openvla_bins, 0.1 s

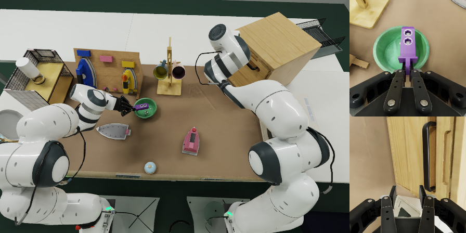R 326 -265 992, 50 12 86, 75 -56 -36, 43. L -243 -44 1119, 64 21 74, 25 86 -45, 9. Camera 1046, 1 -48 -88

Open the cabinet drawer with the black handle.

133 125 133 129 130 126 127 128 128 128 128 128 128 0
